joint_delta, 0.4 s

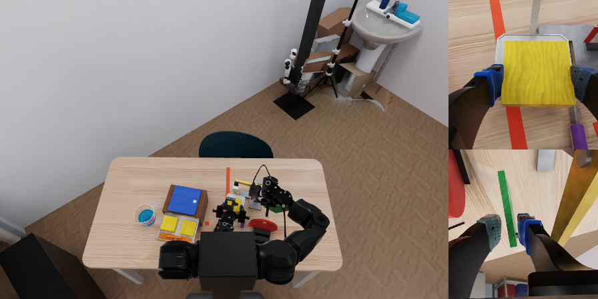R joints 65 47 -75 87 50 36 -76, 311 -189 175, 11 -22 -97, 97 -20 16, 19. L joints -13 0 44 65 -18 26 10, 332 -28 77, 81 -19 -56, -22 -98 1, 63. Camera -180 -2 1279, 57 1 -82, 1 -100 -1

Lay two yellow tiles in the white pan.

R500500500500500500500501 L473517494454491491485487
